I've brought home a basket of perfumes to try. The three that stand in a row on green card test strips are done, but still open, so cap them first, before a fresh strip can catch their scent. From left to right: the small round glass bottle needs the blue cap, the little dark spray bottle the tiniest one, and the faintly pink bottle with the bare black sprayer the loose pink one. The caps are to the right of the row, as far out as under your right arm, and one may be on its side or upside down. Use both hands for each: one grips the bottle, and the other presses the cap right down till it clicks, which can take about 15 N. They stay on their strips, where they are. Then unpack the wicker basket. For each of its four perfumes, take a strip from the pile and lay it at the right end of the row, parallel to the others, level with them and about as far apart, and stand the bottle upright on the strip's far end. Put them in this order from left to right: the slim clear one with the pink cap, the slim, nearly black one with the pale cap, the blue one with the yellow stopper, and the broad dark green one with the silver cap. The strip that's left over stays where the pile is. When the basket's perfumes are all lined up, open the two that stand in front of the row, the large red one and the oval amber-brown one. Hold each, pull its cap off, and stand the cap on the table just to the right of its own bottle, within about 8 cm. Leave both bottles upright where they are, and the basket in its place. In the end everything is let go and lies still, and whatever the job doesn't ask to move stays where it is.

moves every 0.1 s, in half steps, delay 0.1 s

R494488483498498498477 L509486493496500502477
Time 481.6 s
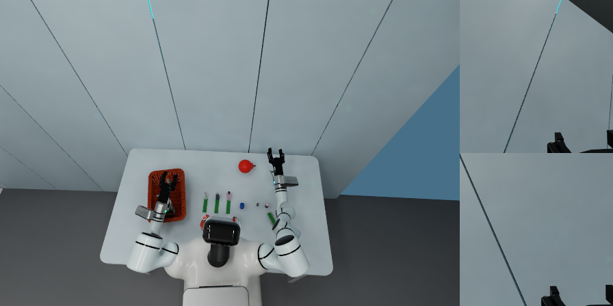C558 R568805443493480598589543516062e562781328 L435797404528455585583466455062e428788316

R485476466496498497477 L517478488501506506477
R491486465496502497485e474540411 L521484487492496503485
R483530444485494490500 L531528490472494514500e476502326
R468572425473486477500 L545562490453492528500e480494285
R466590410466484470500 L566580481441490528500e489482274
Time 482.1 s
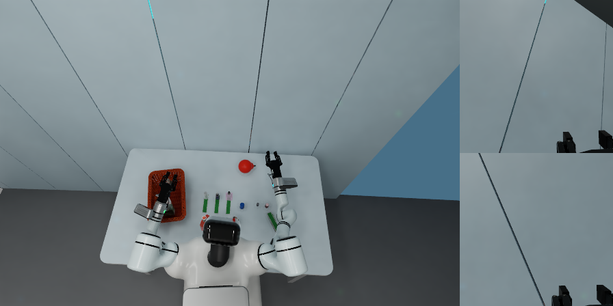C558 R561804435484487598590538520040e559788310 L436798403535463586586475455040e433789306

R472590409466482470500 L603590471434494523500e497468293
R474586411465482466500 L616608463432496521500e492460332
R472588411465480464500e583478421 L602620459433498527500e479460382
R472582411467480462500e605464440 L562626464440500534500e452468442
R481584412465480464500 L533622474453504540500
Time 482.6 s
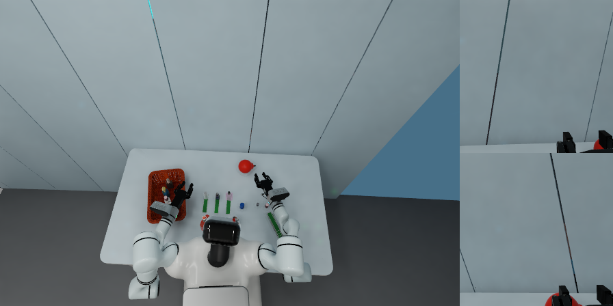C558 R546826414465523591593522530040e572786291 L456821399538515591592480465040e427785278

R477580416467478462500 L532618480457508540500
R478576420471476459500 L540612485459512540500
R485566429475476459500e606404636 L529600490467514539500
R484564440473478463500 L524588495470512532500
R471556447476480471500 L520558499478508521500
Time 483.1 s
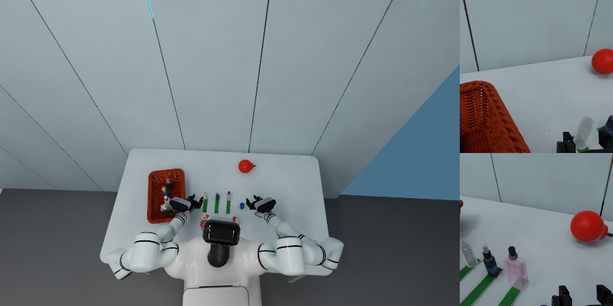C558 R536849389461560570589506544040e601769303 L465851393532559575593496463040e403779297

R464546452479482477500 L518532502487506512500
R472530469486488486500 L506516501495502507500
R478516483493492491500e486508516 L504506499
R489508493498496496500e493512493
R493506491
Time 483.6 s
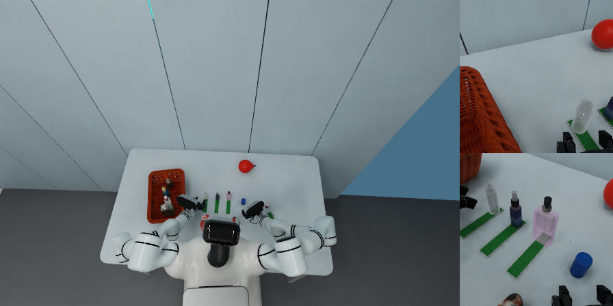C558 R530859380465575556584499555040e600764320 L468857393529567569592500461040e403778310

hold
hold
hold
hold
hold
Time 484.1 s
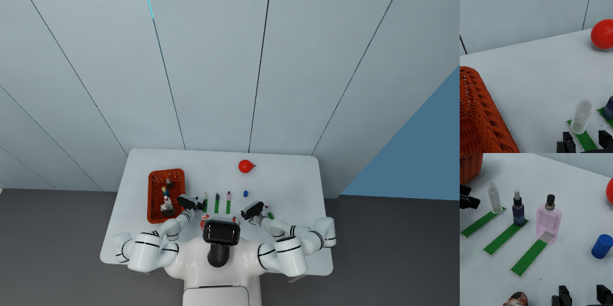C558 R530859379464575555584500554040e600765320 L468857393529567568592500461040e404779310

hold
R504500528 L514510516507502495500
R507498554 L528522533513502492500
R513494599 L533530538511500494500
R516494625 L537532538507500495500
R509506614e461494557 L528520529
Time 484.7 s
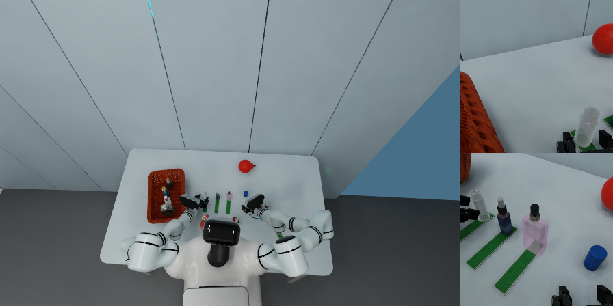C558 R532860391464576554584501554040e597763327 L472863400531561573592501461040e411784307

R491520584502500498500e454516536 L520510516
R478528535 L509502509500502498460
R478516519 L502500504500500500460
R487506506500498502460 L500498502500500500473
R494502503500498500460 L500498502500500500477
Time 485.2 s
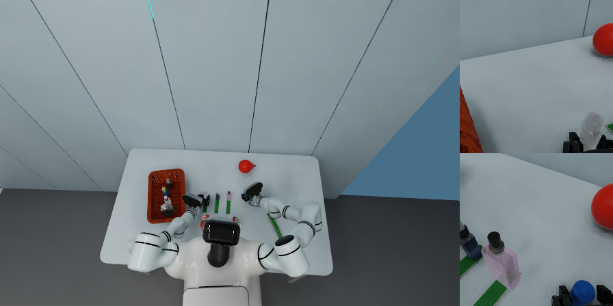C558 R531864406465576555585500553033e589764335 L475865403532560573592500460024e417786308

R498500502502498500473 L500498502500500500477
R498498502502498500477 L498498500502500500477
R500500498500500500477
R500500498500500498477 Le493496509
Le494496513
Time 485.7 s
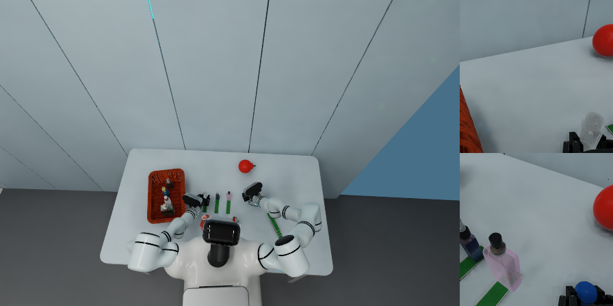C558 R530864406465575555585500553023e589764335 L475865402532560573592499461024e417786308

L499498504
hold
hold
hold
hold
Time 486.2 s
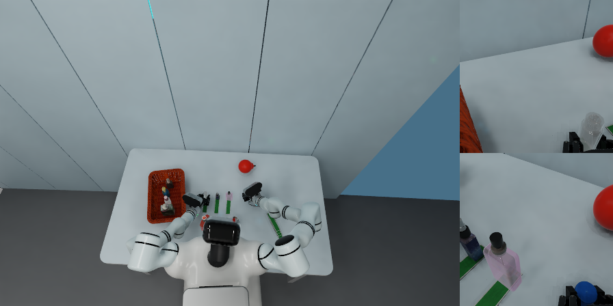C558 R530864406465576555584500554023e589764335 L475865403532560573592500460024e417786309

hold
hold
hold
R496474502
R492450503
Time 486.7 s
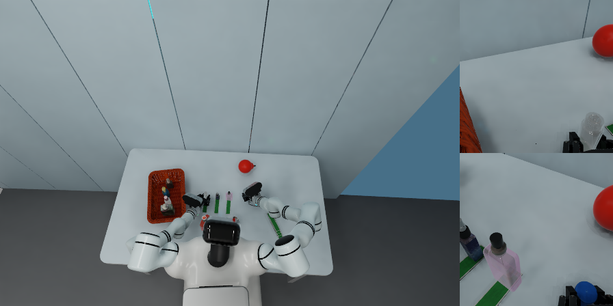C558 R530863406465576555584500554023e588763336 L475865403532560573592500460024e417786309

R458426520500496500490
R429416529500492500490
R400408535502488500490e458444564
R395416532502488500490e449452555
R384438511500488502490
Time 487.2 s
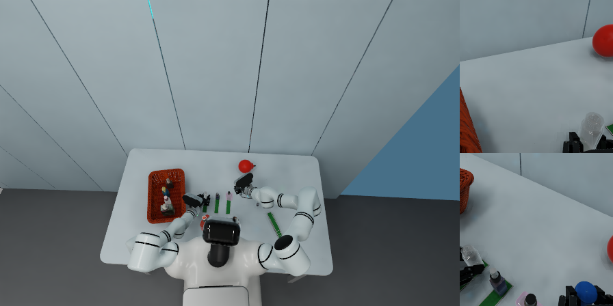C558 R516846410463576553581499558023e584751347 L475865403532560573592500460024e417786309

R374450496502486500490
R368470475500486502490
R364480465500486502490e425526514
R380496461498488502490e432538503
R396508457496490502490
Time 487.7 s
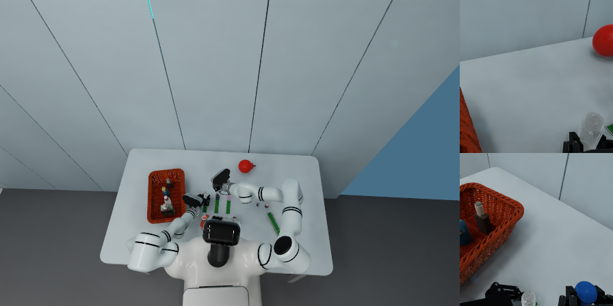C558 R486836408457575550574499567023e568748355 L475865403532560573592500460024e417786309

R431510467498492502490
R451502478
R481502492
R492500499
hold
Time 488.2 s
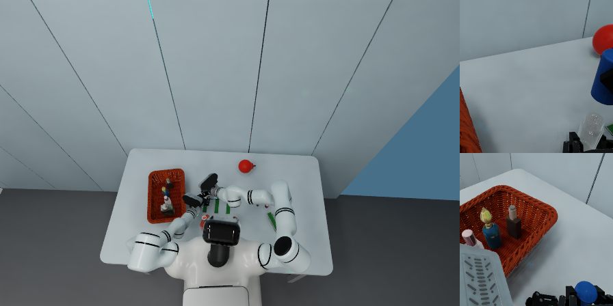C558 R473837402454575547571500570023e559752355 L475865403532560573592500460024e417786309

hold
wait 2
R498506500
R498514498
R498520498
R499524496
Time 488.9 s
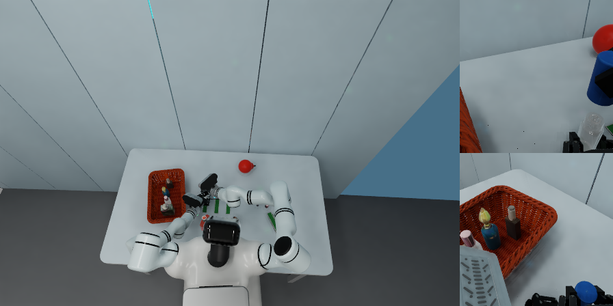C558 R473838403454575547571500570023e558753355 L475865403532560573592500460024e417786309

R502522498
R501522496
R500522498
R500522498e498526486
R500520498e500526486
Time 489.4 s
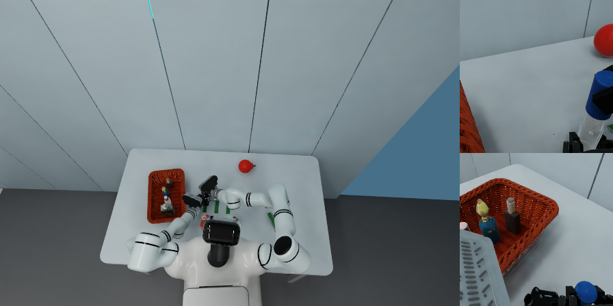C558 R473843402454575547571500570023e557756353 L474865403531560574592500461024e417786309

R502522498
R500520498
R500520498
R500516498
R500514498
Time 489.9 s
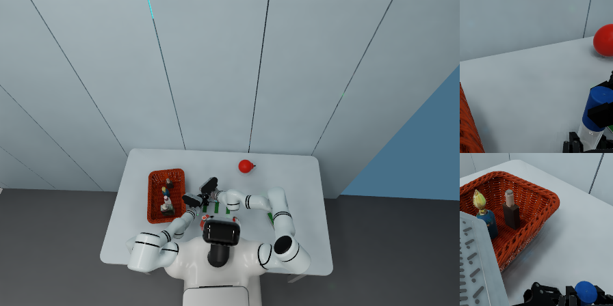C558 R473848402454575547571500570023e556761350 L474865403532560574592500461024e417786309

R502512498
R503514496
R505516493
R507516493
R505514493
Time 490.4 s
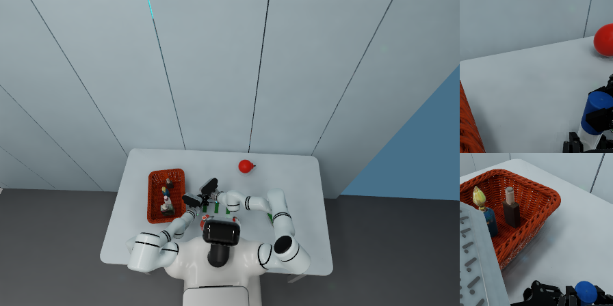C558 R473849402453575547571500570023e556762350 L474865403531560573592500461024e417786309

R500500500500500500490
hold
hold
hold
hold
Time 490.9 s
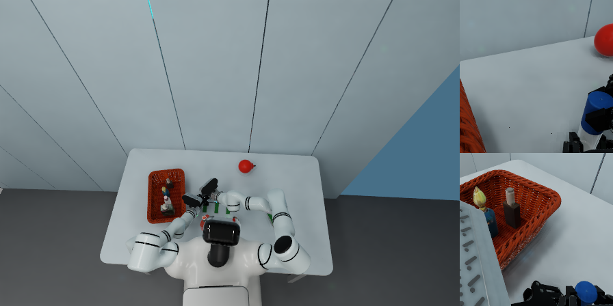C558 R473849403453574548571500570023e556762349 L474865403531560574592500461024e417786309

R500502498500500500514
R500502498500500500512
R500500498500500500511
L488504502
R514482486 L488504504e491494511
R527464476 L490504501e492494513
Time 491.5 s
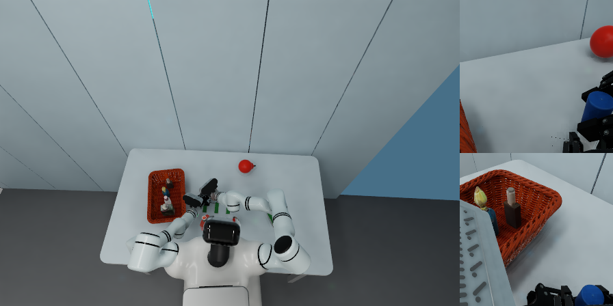C558 R473849402453575547571500571035e557762349 L476865402533560573592499460024e417786309

R545452476485522510500 L492500503
R559452476470542520500
R565470486459556525500 L498500500498500500514
R560484492453564528500 L498500500498500500514
R556490495451566528493e539522471 L500498502500500500512
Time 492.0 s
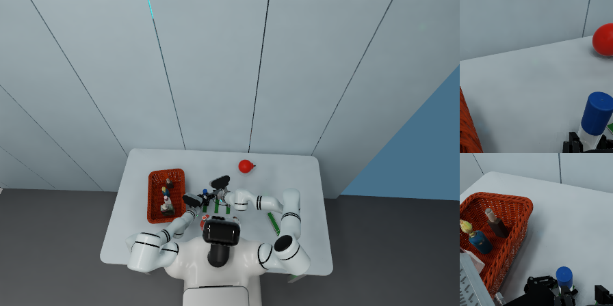C558 R483839396455578544587526542035e570761348 L475865403532560573592500460029e415785311

R553492491451566530493e536524469
R563504486451568528495 L496490484
R571508487453566526500 L488480471
R579512490453568526500 L480460456496496501500
R587520489453570524500 L475444447494492503500
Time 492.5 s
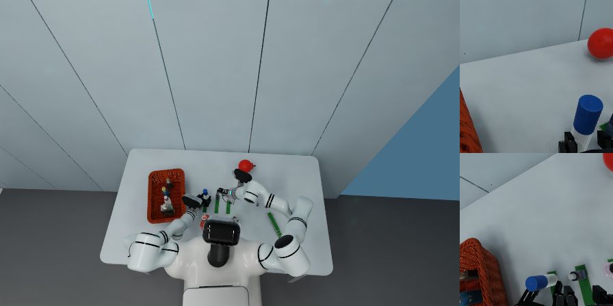C558 R498837395458583536579553471029e579765341 L475861399532560573592500460036e413784311

R595528488452572522500 L502440455484484504500
R601534487454572520500 L522444469475478507500
R607540486454572520500e530520452 L566466481472478506496
R609542486452572520500e524518455 L585494489471476506500
R613550483452574518500 L582524495484478502504
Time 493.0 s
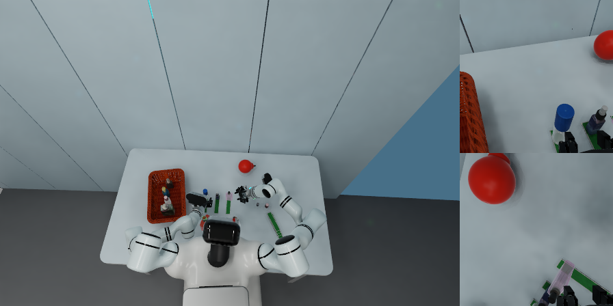C558 R521844393459587527529540413028e588769331 L479849392516573566597500477035e415783317

R615550483452574516500 L569542501498482500500
R607546484457566514500 L536540499502488502496
R597542487463558513500 L528522500504496498494e525496523
R567530489475540509500 L512510500e502488534
R545520492483526506500 L501502504
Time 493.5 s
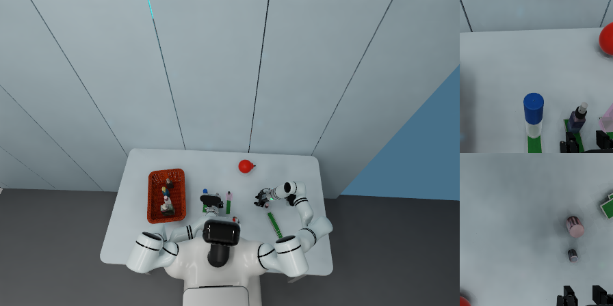C558 R546854390460590518472506404028e591770325 L490857392508575566599499490033e433787322

R518506498492512503500
R506502501
hold
hold
hold
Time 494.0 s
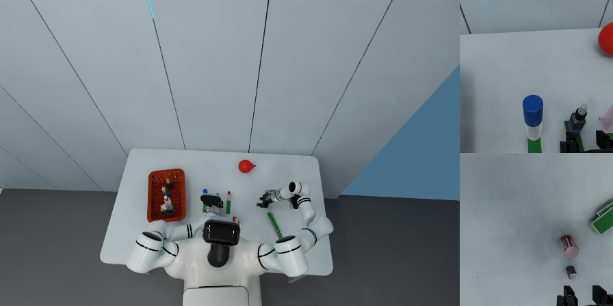C558 R550856389459590516463500407028e591770325 L490857392508574566599500489033e433786324

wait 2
R498520500 L502514512
R498542500 L503528524
R490552499 L506534531
R482548504 L512534531e522486533
R480534505 L511524521e519484536
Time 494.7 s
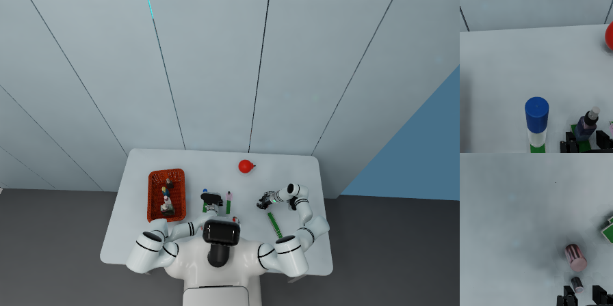C558 R549864389460590516463501407028e588771327 L489863397507575566599500490033e435785326

R486520502 L508510517
R494508501 L503504510502502502467
R498504500 L502502502500500500467
L506500499500500500480e502492516
L504500499500500500485e502492516
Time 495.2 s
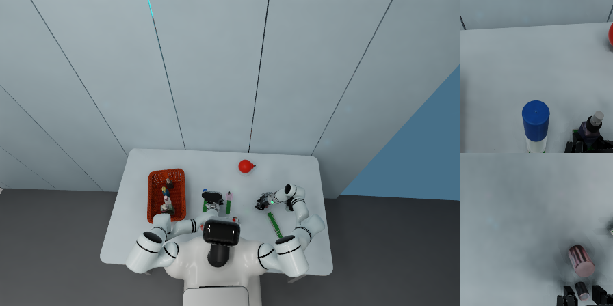C558 R547867390460590516463500407028e585773328 L490865400507574566599500489016e437783330

L500498502500502502485
L498500500500500500485
hold
hold
R500502500500498502500
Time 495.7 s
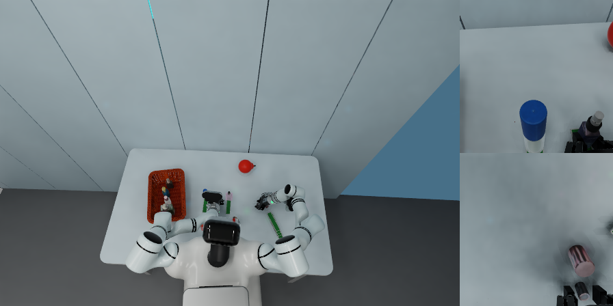C558 R547867390460590516463500407028e585773328 L490865400507574566599500489016e438782332

R500504500
R500506500
R498504500
R498504500
R500504500
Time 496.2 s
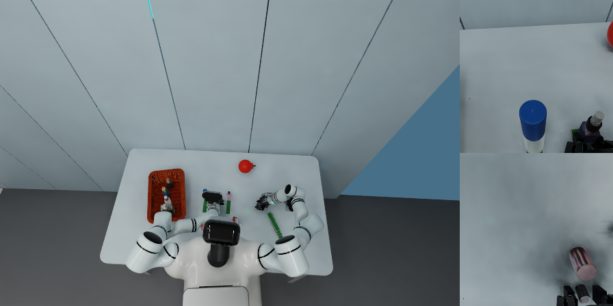C558 R547868390459590516464500407028e584773329 L490865400507574566599500489016e438782332

R500504500
R500504500
R500506500
R500500500
R500500500
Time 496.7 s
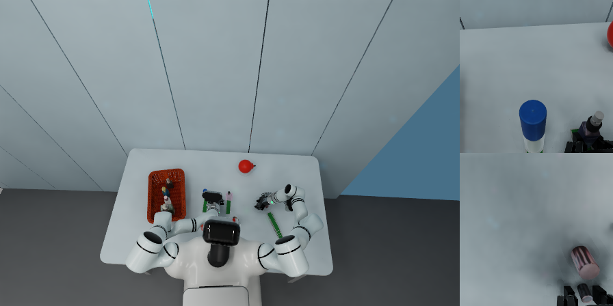C558 R546869390458589516464500407028e584773329 L490865400507574566599500489016e438782332

hold
hold
R502502498500500500472
R502502498500500500472
R502500498500500500483
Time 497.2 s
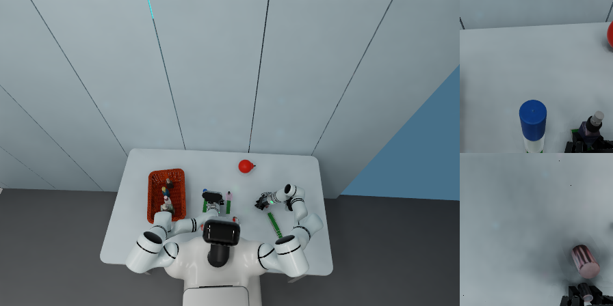C558 R546868391459590516464500407014e584773329 L490865400507574566599500489016e438782332

R502500500500500500488
R500500500500500500488
R500500500500500500488
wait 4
R496474499
R492450497
R456438484
R421440468
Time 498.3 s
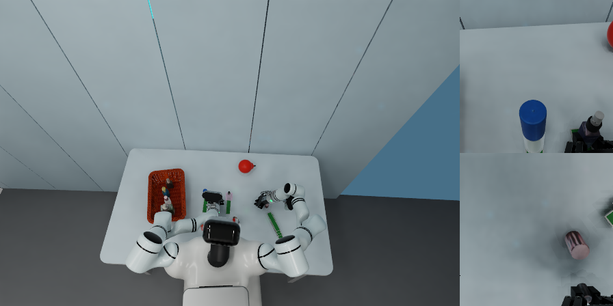C558 R544862390459590516463500407012e586772328 L490865400507574566599500489016e438782332

R391440466
R390444474
R383454497
R376460520e426508550
R372468543e407498564
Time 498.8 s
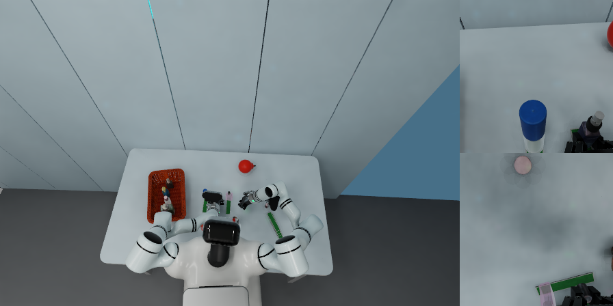C558 R521850385459590516462499407012e584774327 L490865400507574566599500489016e438782332

R373478551
R390486555
R402488555
R432494539
R453494524
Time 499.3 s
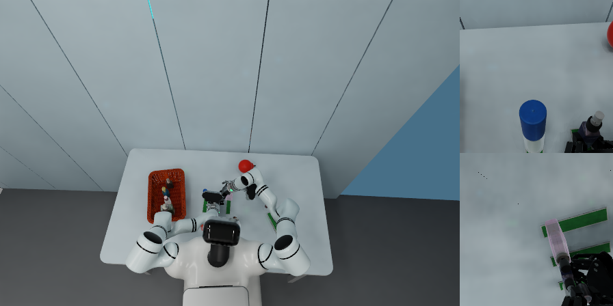C558 R493845398459590516463500407012e561769343 L490865400507574566599500489016e438782332

R479498511
R490498503
hold
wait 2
R498508500
R498514502
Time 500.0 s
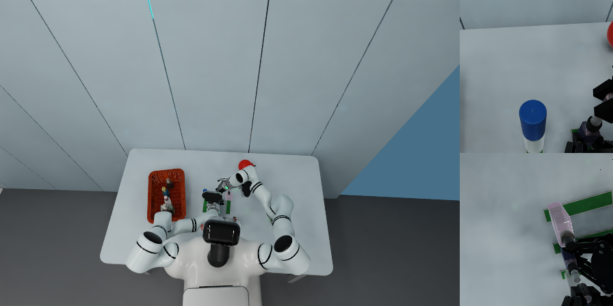C558 R489845400459590516464500407012e556767346 L490865400507574566599500489016e438782332

R500518500
R498518500
R498518500
R500518498
R500516500e501492508
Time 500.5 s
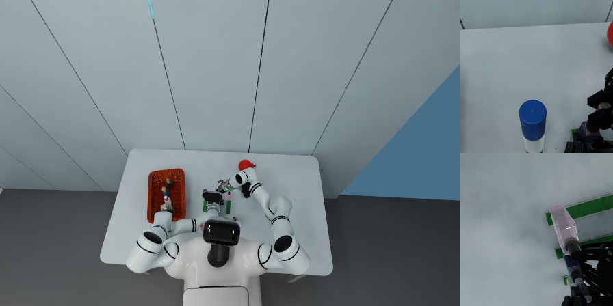C558 R489849401459590516464500407012e555768345 L490865400507574566599500489016e438782332

R500512500e501490508
R502506502
R502508500
R504510499
R504512499
